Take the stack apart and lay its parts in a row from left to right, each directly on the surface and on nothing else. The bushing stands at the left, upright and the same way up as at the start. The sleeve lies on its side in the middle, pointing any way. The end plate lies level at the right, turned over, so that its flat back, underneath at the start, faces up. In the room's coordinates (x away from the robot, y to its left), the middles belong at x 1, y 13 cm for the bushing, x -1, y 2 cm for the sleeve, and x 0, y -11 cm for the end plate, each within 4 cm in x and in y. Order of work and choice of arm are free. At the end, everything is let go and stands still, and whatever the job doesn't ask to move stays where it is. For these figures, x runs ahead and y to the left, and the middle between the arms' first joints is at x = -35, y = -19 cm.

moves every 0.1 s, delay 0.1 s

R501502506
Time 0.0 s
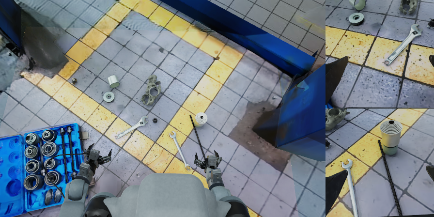C571 R564836310489559580599501512102e584760167 L424836312519556581597502475102e412753175

R501504511500498500500
R503508522500496500500e517517521
R506511531500496500500e521523529
R504509527500497499500
R503510526500496500500
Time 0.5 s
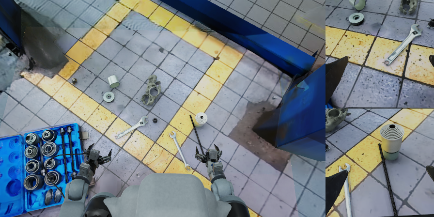C571 R566839321486559580599501517102e589767175 L424836312519556581597502475102e412753175

R503513530500495500500
R507513535500495499500
R504510523
R504510523500497500500
R503512528500496500500
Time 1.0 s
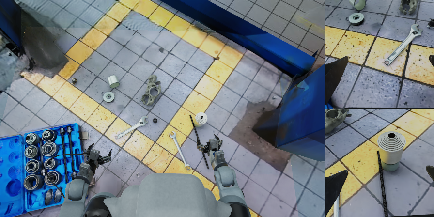C571 R566844334479559578597502524102e594775188 L424836312519556581597502475102e412753175

R507511531500496500500
R504510523500497500500
R504509518500498499500
R502507515500498500500
R503505514500498500500
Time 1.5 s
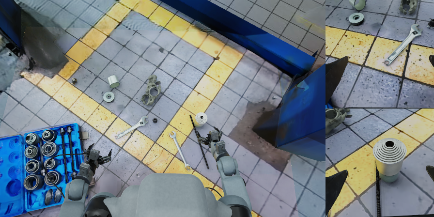C571 R569848346475558578596502529102e596781199 L424836312519556581597502475102e412753175

R503505511
R502504509500499500500
R501504507
R501503507500498500500
R501503507
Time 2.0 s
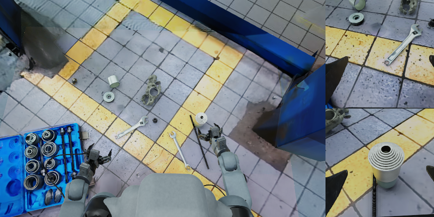C571 R569850350473558577595502531102e597782204 L424836312519556581597502475102e412753175

R502503508
R501502505
R500501502
hold
hold
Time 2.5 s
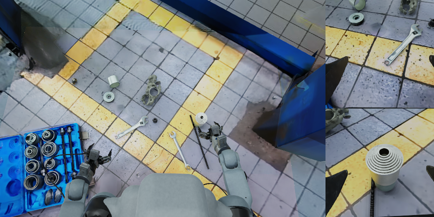C571 R570851352473558577595502532102e597783208 L424836312519556581597502475102e412753175

hold
R499504503
R498507507
R494515515
R492521522
R491523524
R493523523
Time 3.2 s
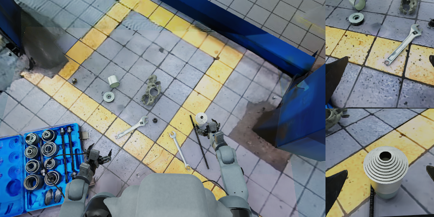C571 R567858361473558577595502532102e595787215 L424836312519556581597502475102e412753175

R494518517
R496513511
R498507506
R499503503
R499501501500500500460
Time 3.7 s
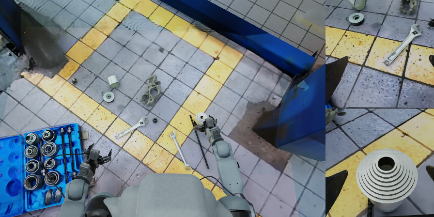C571 R566863366473558577595502532102e592789222 L424836312519556581597502475102e412753175

R499501500500499500460
R499500500500499500460
R500500500500500500460
R501500500500500500460
R501500500500500500460
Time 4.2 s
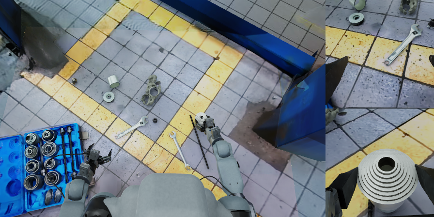C571 R565863366472558577595502533073e592789222 L424836312519556581597502475102e412753175

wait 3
R501494500
R501488500
R499476499500500502490 L503499500
R497466499501500505490 L505498500501501499500
R495461495502499511490 L518494501503505496500
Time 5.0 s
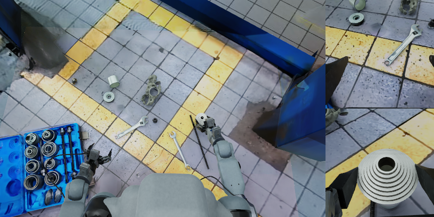C571 R565857364470559575594506533073e594788220 L424836312520555581597502475102e412753175

R494462489501499515490 L529492500504508494500
R496470488500500514490 L533491500505509494500
R496474490501499513490 L534490501505509493500
R495476490501499513490 L535490501505509493500
R499484495501500507490 L520494501503506496500
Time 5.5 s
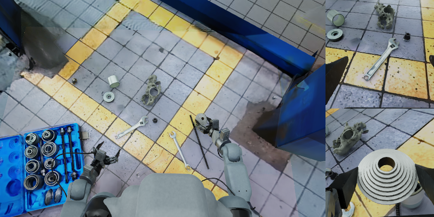C571 R562845358455549575589530534073e596786213 L441831312539544581591494460102e411754176

R498484495501500507490 L521495501503506496500
R495480491500499511490 L529491502505508494500
R495477489500499513490 L536489501506509493500
R498484495501500507490 L521494501503506496500
R498484494501500507490 L522494501503506496500
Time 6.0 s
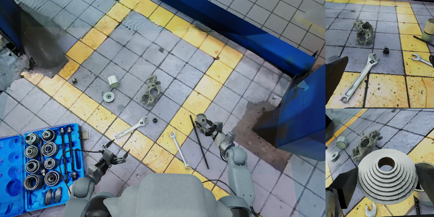C571 R561838354448542574583544534073e596784208 L453827312552535578585489448102e410756179

R495480491501499511490e505495493 L529491502505508494500
R494477489500499513490e505494492 L535490501505509493500
R497485494500499508490 L521495501503506496500
R496484494501499508490 L522493501504506495500
R496480491501499511490 L529490502505508494500
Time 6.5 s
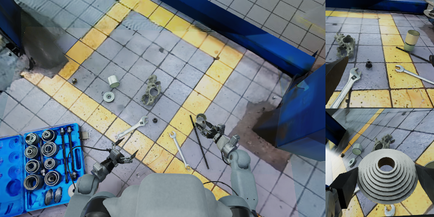C571 R559831349440532573573558535073e598782205 L466823313565523573576486437102e409761183

R496479489500499513490 L535489502505509493500
R497485494500500508490 L522494502503506496500
R496485493500500508490e505495494 L522494501504506496500
R494480490500499512490e507493493 L530491501505508494500
R493478488501498513490 L535489502505509493500
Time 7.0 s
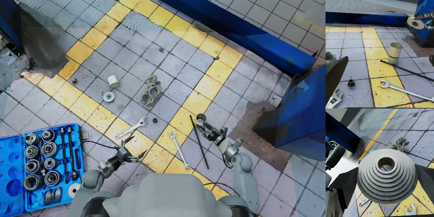C571 R557823344434520573561571535073e598781202 L481819313576511564565484426102e410767190

R496486493501499508490 L522493502503506495500
R498487493500500508490 L522493502504506495500
R495481490500500511490 L529491501505508494500
R494479488500499513490e506493492 L535489502505509493500
R495484493500499509490e511492497 L522494502503505496500
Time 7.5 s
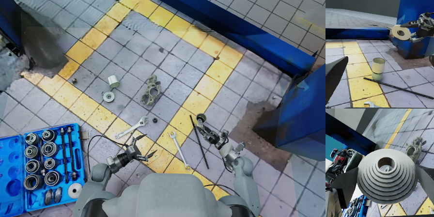C571 R555816339431507572545582535073e598779198 L495814314585498553552484416102e412775198

R496486492500499508490 L522493502504506496500
R494482489500499511490 L529491501505508494500
R493478487500499513490 L535488502506509492500
R496484493501499508490e507494496 L522494501503506495500
R496483493501499508490e510492498 L522494502503506496500
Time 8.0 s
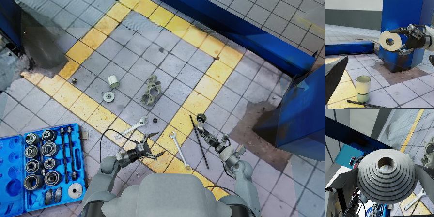C571 R554809334430496571531588535073e599777195 L508810314590486542540486409102e418782207

R495481489500499511490 L529491501505508495500
R492479486500499514490 L536488502506509493500
R494485492500499509490 L522494502503506495500
R494484492500499509490e510493498 L522494502503506496500
R495479490501499511490e512491497 L526493502504507495500
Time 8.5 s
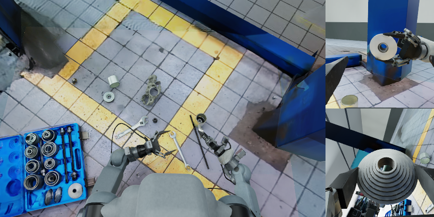C571 R553803330431484571514593534073e601775193 L521806315593475529527490404102e424788218

R493481487501498510490 L529490502505507494500
R494485491500499509490 L521494502503506496500
R495485492500499509490 L517496501502505497500
R495485492501499508490e508494499 L514496501502504497500
R496486493501499507490e512492501 L513496501502503497500
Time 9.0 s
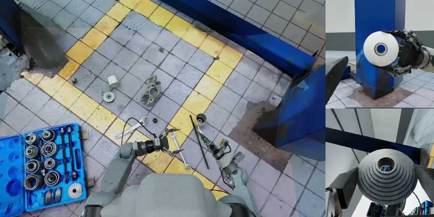C571 R551797326434474570499594535073e603772191 L532802315593466517516494401102e430792227

R495488494500499506490 L510497501502502498500e497501515
R496489495500499505490 L508498501501502498500e494500514
R496489496501499504490 L507500500501503499500
R497489496501499505490e508496502 L506500500
R497489495501499506490e509495502 L504499500
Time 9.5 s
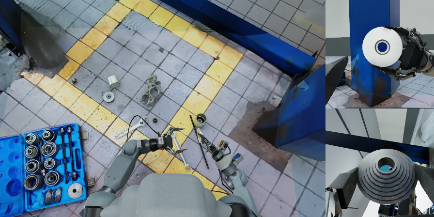C571 R550793324436469570491594534073e605770191 L536801316592463513512496401102e431793232

R496490495501499504490 L504499500501501500500
R497493497 L503499500e497499506
R498494499 Le496499504
R499495500
R499495500
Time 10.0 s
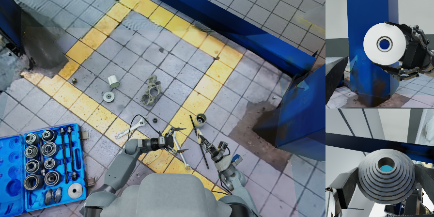C571 R549792322436467569489593534073e607769191 L537801315592463512511497401102e430793234

R499495500
R499495500
R499495500
R499495500
R499497500
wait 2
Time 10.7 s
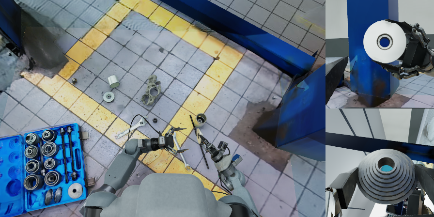C571 R549791322436466569488593535073e607769191 L537801316592463512512497401102e431793234

hold
L504499501
L509497501
L520492502
L528489503
Re509496504 L529486503500500498500
Re510495505 L526488503
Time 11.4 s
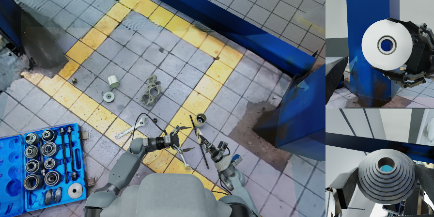C571 R549791322437466569488593535073e607769192 L547798317592463513512497401102e434794236

L518492501e500500511
L511494501e493499512
L506497499
L504497499
L502498499500501500460
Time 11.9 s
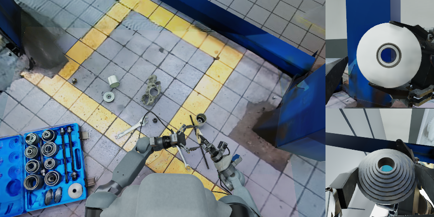C571 R549791322436466569488593535073e609768193 L552796318592462513512496401102e435794239

L502498499500501500460
L501498499500500500460
L501499499500500500460
L501499499500500500460
L501499499500500500460
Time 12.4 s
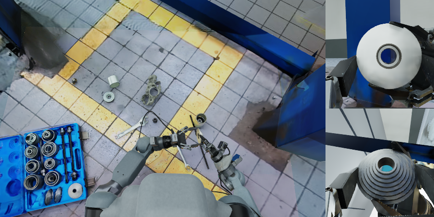C571 R549791322436466569488593535073e609768193 L552795318592462512512496401075e435794239

hold
hold
R500500500500500500530
R500500500500500500530
R506503494500500500526e507494500 L499499499e493498506
R512509488499500500509e509490497 L498498500e491498507
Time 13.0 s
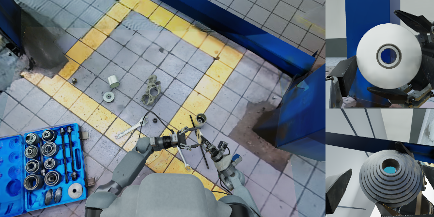C571 R550790322436464568487592536100e611767192 L552796317592463513512496401075e434794239

R518517483498500497500 L491503500501500501490
R522521481498500494500 L485507500500500502490
R522522487499501489500 L478516500499499506490
R518522493499501487500 L476522501498499509490
R512516496499500490500 L481518501499499507490
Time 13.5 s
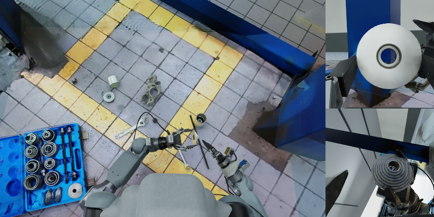C571 R558797315433473569499593536101e616761191 L544803317595472513513495401075e427792239

R510516499500500489500 L484518502499498508490
R510519501500500486500 L483525502498498512490
R511518502499501486500 L481525503498498512490
R510517501499501487500 L482523503498498511490
R509516500500500486500 L482525502497499512490
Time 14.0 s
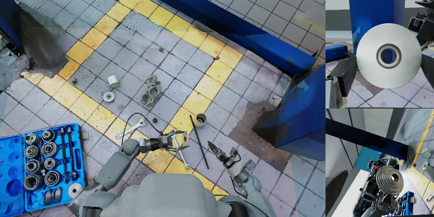C571 R563804315429488569519591536101e620756191 L535816318598491517517494402075e418788236

R509515501500500487500 L482524502497499512490
R510515501500500487500 L482524503498498512490
R510517501500500486500 L482526502498498513490
R510515501500500486500 L483524502498499512490
R509515501500500487500 L483523503498499511490
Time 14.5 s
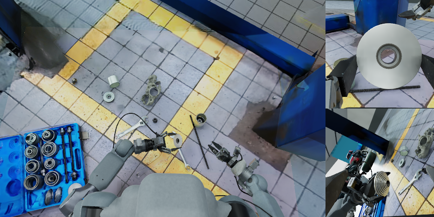C571 R567811316428506569541584536101e624751191 L525831318597516519520493402075e410784235

R509516501500500486500e503493498 L482525503497498513490e493496497
R509515501500500487500 L483524503498498512490e494496498
R510513502500500487500 L484522503498498511490
R511516502500500486500 L482527503497499513490
R509514501500500487500 L483524503498499512490
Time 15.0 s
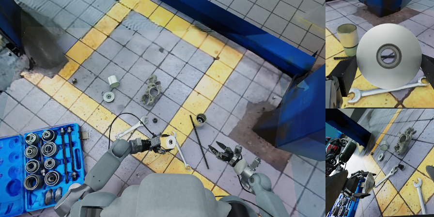C571 R571818317431523568560571537101e626747191 L515845318589540520525493403075e406782235

R509515500500500487500 L483522505498499512490
R510515501500500486500 L483526503497499513490
R510514501500501487500 L484523504498499511490
R509514501500500487500 L484524503498499511490
R509516500500500486500 L481528504498498513490
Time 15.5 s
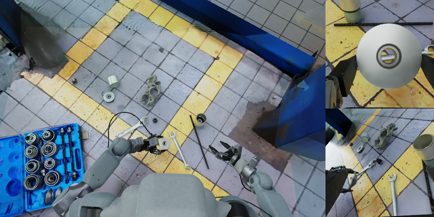C571 R575825318438539569575555537101e628744191 L506858319578560520528495404075e405781238

R509514501500500487500 L482526504498498512490
R508514500500500487500 L483526503497499512490
R510515501500500486500 L481528504497499513490
R508514500500500488500 L484525504498499512490
R508515500500500487500e499502500 L484526504498498512490
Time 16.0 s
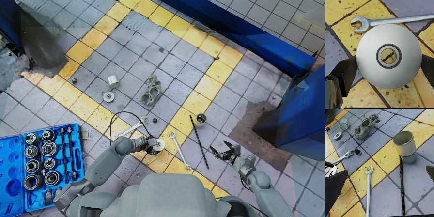C571 R580831319450552569586534537101e629742192 L497872320561577518532497405075e406781242

R509516500500500486500 L484527504497498512490
R507513500500500489500 L485525503497499511490
R504509499499500494500 L491514504499500506490e508505504
R504509499499500494500 L494511503500500504490e508505501
R506510500500500492500 L494513503499499504490
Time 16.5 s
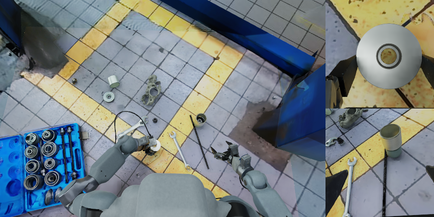C571 R583837320460560569591518537101e629743193 L491882321548586517533500406075e409783245

R505510499500500492500 L493515501499499504490
R505508499499501493500 L495511503499499503490
R504507499499501495500 L496509503499499503490
R502505500500500497500 L497506503
R503506499500500496500 L498505503
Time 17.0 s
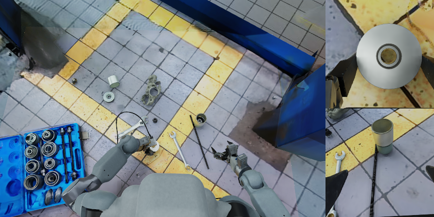C571 R584840320466564569592509537101e630743194 L489887320542589515535500406075e412785246

R505508499500500495500 L498506503
R504508498499500496500 L499506503500500501490
R504507499499501496500 L499506502
R504505499499501497500 L499503503
R501503498 L499501503
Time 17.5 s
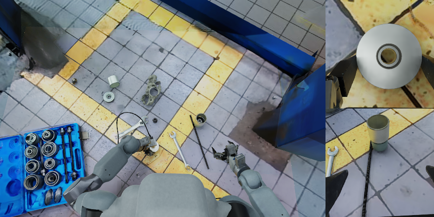C571 R586842320471566569593502537101e630744194 L488890320541590515535500406075e413785247

R501503498 L500499504e503502498
R502503498 L500499503
R502503498 L500499502
R502503498
R502503498
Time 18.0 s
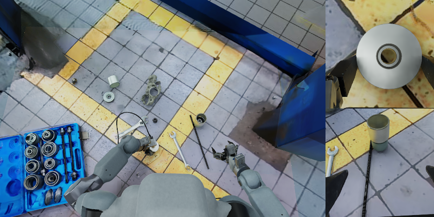C571 R586842320471566569593502537101e629744194 L488890321541590515535500406075e414786247

R502503498
R502502499
R501502499
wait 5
L500501500
hold
L501501500
L501501501
hold
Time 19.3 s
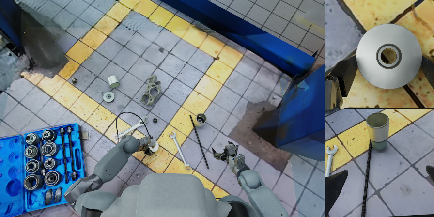C571 R586842320471567569593502537101e629744194 L488891321541590515535500406075e414786247

L500500501501500500518
L501500500501500500518
L500492498500500500515
L498485496499500501505
L502474500500499499511e495498491
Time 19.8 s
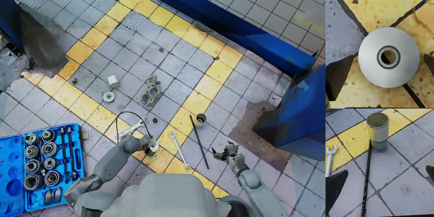C571 R586842320471567569593502537101e629744194 L488888322541590516535501406091e414786246

L509467502501499497511e496499488
L522468508503497494508
L533472514505496491500
L537482514505496490500
L533489513504496492500
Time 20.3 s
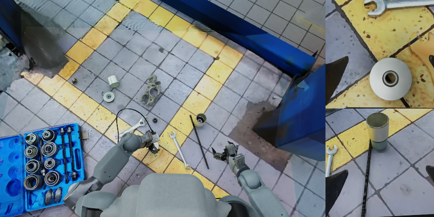C571 R586842320471567569593502537101e629744194 L500873328551583524539502408101e415787243

L530493511503496493500
L520496506502497495500
L520497506501497495500
L525495510502496493500
L532493513503496492500e524509495
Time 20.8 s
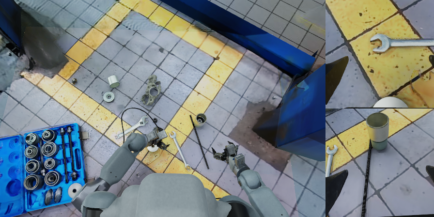C571 R586842320471567569593502537101e629744194 L514869334559574532545502411101e424790242

L519497507502497495500e517506496
L519498506502497495500
L524496510503496493500
L533493511503496492500
L520498506501497495500
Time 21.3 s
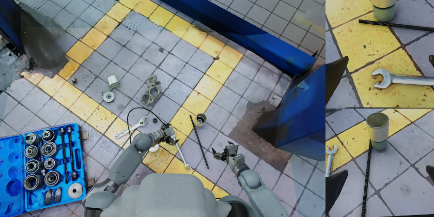C571 R586842320471567569593502537101e629744194 L528865340566564540551502414101e433794241

L520498507501498495500e507501506
L524495512503497494500e509502509
L531493512504497493500
L522497506502498495500
L517500505501498496500
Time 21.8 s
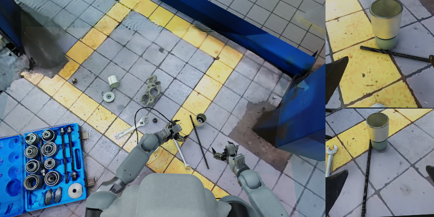C571 R586842320471567569593502537101e629744194 L540861345570554546555500416101e440795244

L516499507501498496500e502499511
L516498505501498496500e499499513
L511500504501499498500
L510502501500499499500
L509501501501499499500
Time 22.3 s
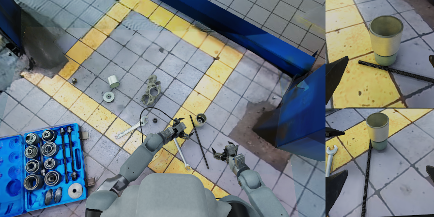C571 R586842320471567569593502537101e629744194 L547859349572548550558499418101e442795247

L506502499e494498509
L504503499500500499500e491497511
L504502500
L506502500500500499500
L507501501
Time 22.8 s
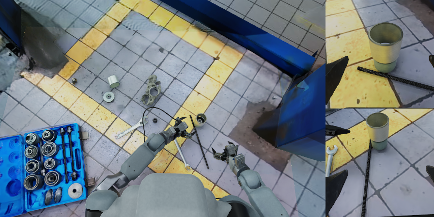C571 R586842320471567569593502537101e629744194 L550858350573545551558499419101e441794250

L505502500500499499500e496498508
L502503499e493498508
L499506496
L499504497
L499503498
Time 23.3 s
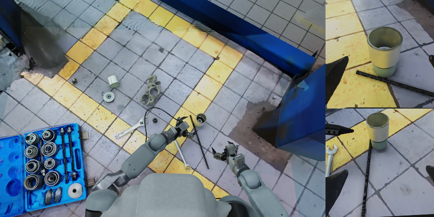C571 R586842320471567569593502537101e629744194 L551858351573544552559498419101e441794252

L500503498
L500503498
L500503498
L500503498
L500503498
L499503498
L499502498
L499502499
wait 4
L503504501
L506506503
L513511510
L518517515e518496526
